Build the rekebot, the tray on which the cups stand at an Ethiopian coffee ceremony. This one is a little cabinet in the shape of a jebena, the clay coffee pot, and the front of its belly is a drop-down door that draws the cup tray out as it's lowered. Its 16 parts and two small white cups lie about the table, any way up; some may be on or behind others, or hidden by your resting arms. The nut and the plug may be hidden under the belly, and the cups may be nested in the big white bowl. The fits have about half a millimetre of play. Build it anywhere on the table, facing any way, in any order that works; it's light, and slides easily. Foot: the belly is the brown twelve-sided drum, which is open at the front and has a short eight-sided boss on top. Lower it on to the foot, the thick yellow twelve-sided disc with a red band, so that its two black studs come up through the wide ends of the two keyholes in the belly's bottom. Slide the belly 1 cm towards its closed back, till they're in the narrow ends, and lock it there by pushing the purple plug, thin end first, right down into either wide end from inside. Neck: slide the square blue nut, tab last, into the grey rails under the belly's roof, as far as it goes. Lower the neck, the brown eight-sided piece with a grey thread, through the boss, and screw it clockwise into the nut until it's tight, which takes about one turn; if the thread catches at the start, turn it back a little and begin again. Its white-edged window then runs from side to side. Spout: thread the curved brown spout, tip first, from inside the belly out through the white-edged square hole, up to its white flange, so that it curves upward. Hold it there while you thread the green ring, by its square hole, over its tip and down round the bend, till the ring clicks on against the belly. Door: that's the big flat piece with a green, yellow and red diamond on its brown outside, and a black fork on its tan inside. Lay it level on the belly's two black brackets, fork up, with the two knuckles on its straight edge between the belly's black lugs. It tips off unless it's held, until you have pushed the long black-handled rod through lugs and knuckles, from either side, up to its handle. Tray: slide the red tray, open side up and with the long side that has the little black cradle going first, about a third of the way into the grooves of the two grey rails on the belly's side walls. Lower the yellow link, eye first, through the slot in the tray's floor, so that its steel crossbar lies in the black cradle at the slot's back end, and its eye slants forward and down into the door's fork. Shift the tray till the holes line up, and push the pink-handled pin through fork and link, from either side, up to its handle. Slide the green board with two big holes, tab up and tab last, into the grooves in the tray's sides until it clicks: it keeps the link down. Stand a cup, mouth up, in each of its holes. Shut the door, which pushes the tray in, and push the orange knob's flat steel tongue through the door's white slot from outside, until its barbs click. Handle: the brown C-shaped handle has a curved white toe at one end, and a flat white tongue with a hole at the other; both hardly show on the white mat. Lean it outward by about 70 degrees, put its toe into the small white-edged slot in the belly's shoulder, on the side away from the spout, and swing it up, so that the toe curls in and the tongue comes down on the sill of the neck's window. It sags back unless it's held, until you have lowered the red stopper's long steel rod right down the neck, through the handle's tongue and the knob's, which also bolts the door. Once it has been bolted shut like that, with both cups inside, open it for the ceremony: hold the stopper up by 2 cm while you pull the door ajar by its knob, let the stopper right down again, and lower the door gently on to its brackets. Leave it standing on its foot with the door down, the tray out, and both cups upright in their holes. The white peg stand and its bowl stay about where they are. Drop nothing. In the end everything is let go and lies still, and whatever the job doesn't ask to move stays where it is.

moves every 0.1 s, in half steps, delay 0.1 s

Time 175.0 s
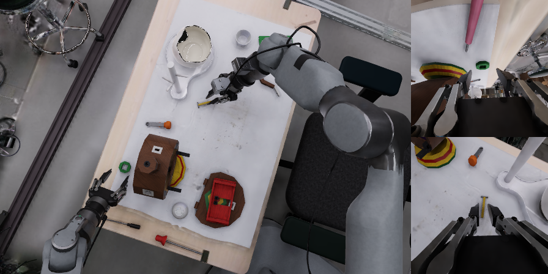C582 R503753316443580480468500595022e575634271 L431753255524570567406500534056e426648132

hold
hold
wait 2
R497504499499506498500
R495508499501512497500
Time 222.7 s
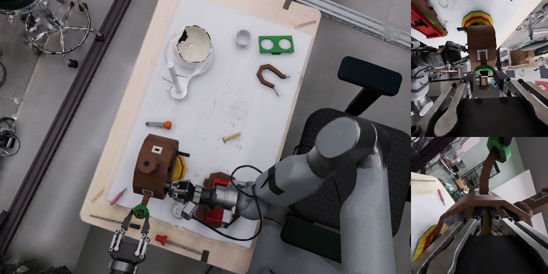C582 R459723247402497522513413547012e580657270 L458707230520538590402499522037e424624091

L500514500514500496490
L500512500514500496490
L500514500513498494490
L500520504511498495490
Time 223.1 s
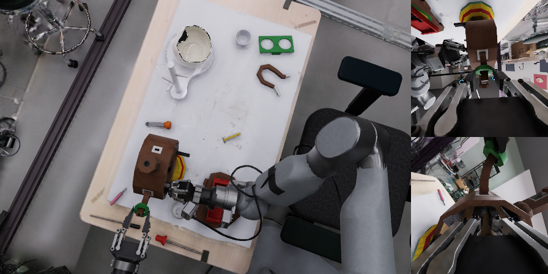C582 R459723247402497522513413547012e580657270 L458709230521527594402499522037e423630091

L502524508512500497490
L501518506512500497490e495558496
L500512504514500496490e500564484
L499508503515500493490
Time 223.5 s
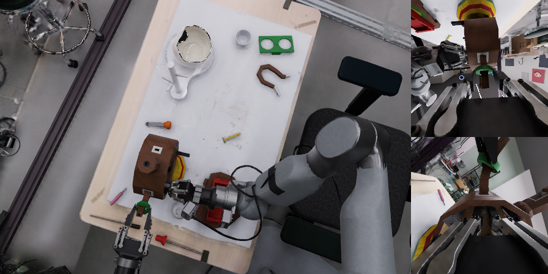C582 R459723247402497522513413547012e580657270 L458712232521518596402499521037e422639092

L500508504515500493490
L501510506514500496490e504562488
L501510506515500498490e507572484
L500512507516498495490
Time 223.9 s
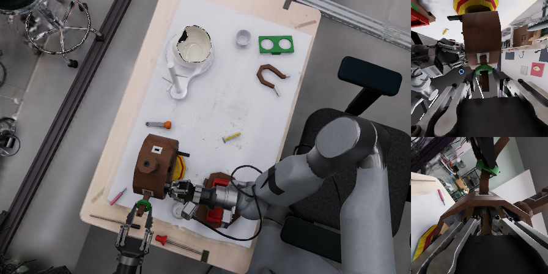C582 R459723247402497522513413547012e580657270 L458713233522506597402499522037e422650091

L501512509516500495490
L502512511514500496490e512564497
L501512509514500496490e517572490
L500510507516498495490
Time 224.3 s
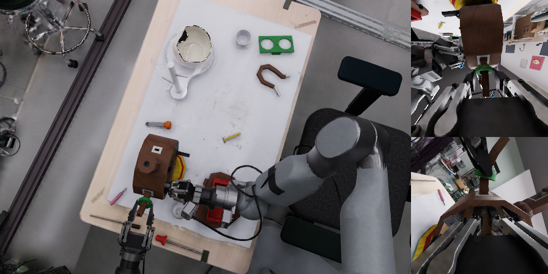C582 R459723247402497522513413547012e580657270 L459715235522494597402499522037e424662091

L501508506516500495490
L501508506514500496490
L499506505516498495490
L499506505516498495490e555600471
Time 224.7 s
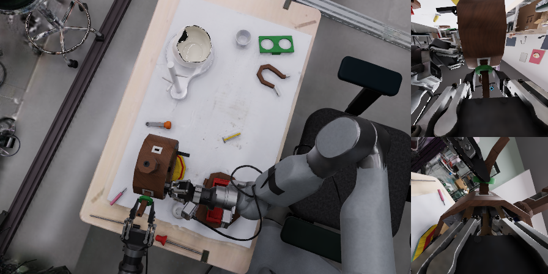C582 R459723247402497522513413547012e580657270 L459716236521483596402499522037e429677089

L499506505516500495490
L498506508511500495490
L499508510505498497490
L502508511
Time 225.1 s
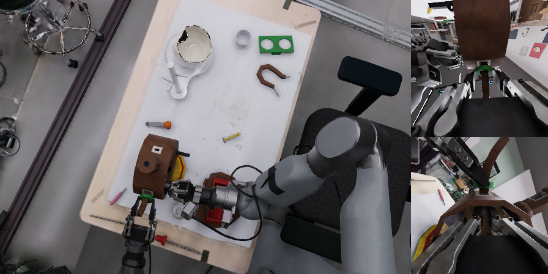C582 R459723247402497522513413547012e580657270 L459717237521473594402500521037e438693086

L503510512e529536498
L503508510e535542493
L502508511
L505508511
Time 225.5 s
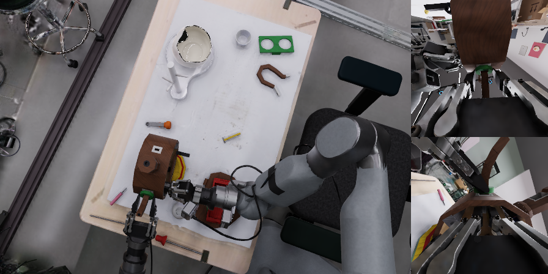C582 R459723248402497522513413547012e580657270 L459718240520472594402500521037e443698086

L503510510
R499500494 L503508505e524526497
R499500494 L503508505e523524495
R499502494 L502508503
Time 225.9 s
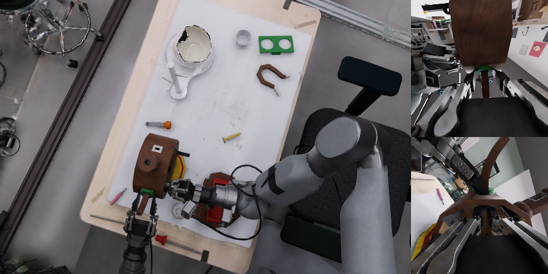C582 R459723248403497522513413547012e580657270 L460718241520472594402499521037e445701086

R499502494 L504508502
R499502494 L504508502
R499502494 L504508502
R499502494 L504508502
R500502496 L504508502
R500502496 L504508502
R500502496 L504508502
R500502496 L504508502
R500502496 L504508502
R500502496 L504508502
R500500496 L504508502
R499500494498502501490 L503508505498504501490
R499500494 L503508505
R499498494 L503508505497504499490e525526499
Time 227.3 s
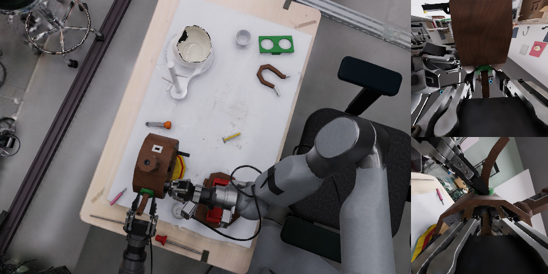C582 R458723248403497523514413547012e580657270 L459718241521471594402499522037e446703086

R499496494497502499490 L504506507497504499490e533532496
R500496493 L501506506497504499490
R500496493 L503504505
R500496493 L504504507497504499490e518518506
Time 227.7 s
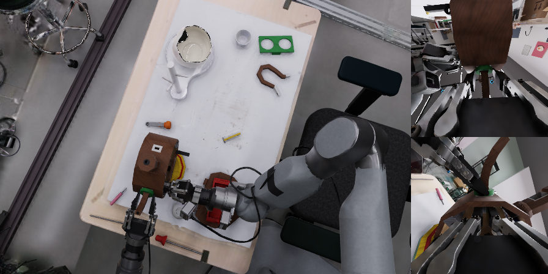C582 R458723248403498525514413547012e580658270 L459718241523472593403499524037e450706086

R499496494 L504504507e519518505
R499496491e506508499 L501504506
R499496491e506508499 L503506505
R499496491 L505504504
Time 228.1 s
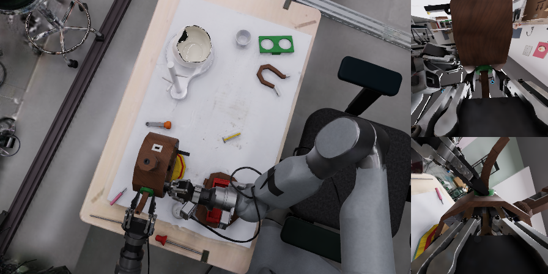C582 R458723249403498525515413547012e580658270 L459718242525472593403499525037e452708086

R498496489 L504504502
R498496489 L504504502
R498496489 L504506502
R498496489 L504506502
R498496489 L504504502
R498496489 L504504502
R498496489 L504504502
R499496491 L504504502
R499496491 L504504502
R500498493 L501504502
R501498497 L501502502
R500500500500500500490 L500500500500500500490
R500500500500500500514 L500500500500500500515e518516499
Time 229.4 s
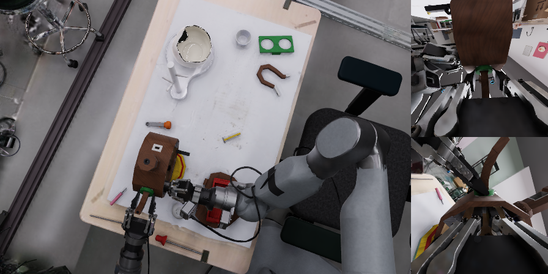C582 R458723249403498525514413548012e581658270 L459718242525472593403499525037e452708086

R500498500500500500511 L500500500500500500515e518516499
R501500502500502500508 L500500500502500499513
R503506510 L500498500500500500505
R505508509
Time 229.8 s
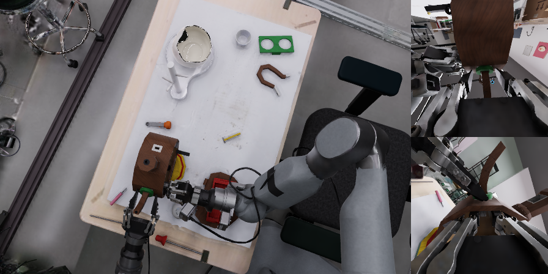C582 R458722247403497524515413548021e581658270 L460719242525472593403499526051e454710086

R505506509
R505506509
R505506509
R505508509
R505508509
R505506509
R503506510
R503506510
R503506510
R503506510
R505506509
R504504507
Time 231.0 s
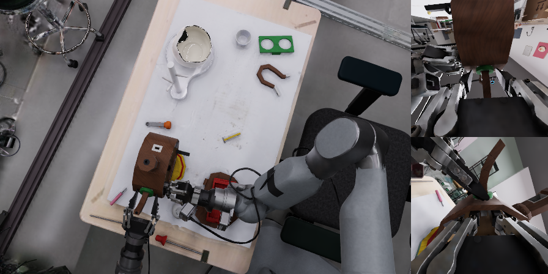C582 R458722248403497525515413548021e581658270 L460718242525472593403499526052e454710085

R503504505
R502504503
R502504503
R503504505
R502504503
R502502503
R502502503
R502504503
R502504503
R502502503
R514502501 L498502492
R527504498 L495506484
R532506495 L495506480
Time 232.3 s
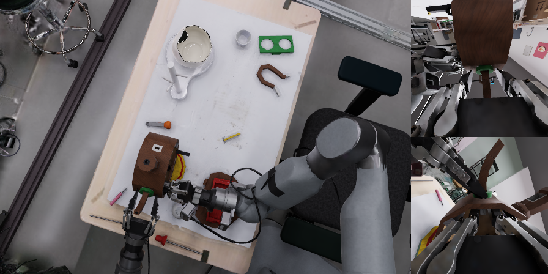C582 R459722248403497525515413548021e582658270 L459719241525473593403499525052e454710085

R532506495 L495504480e523514484
R527504495 L496502482e529518487
R528504497 L493502485
R531504493 L497502488
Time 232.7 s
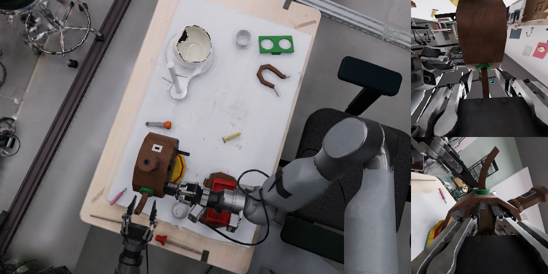C582 R465723246403497525515413547021e586658269 L458720237525473593403499525052e458711081

R532506495 L499502487
R532506495e535502493 L496502486e523514491
R530504496e535502493 L497502488e528518492
R528506497496502498500 L495500491
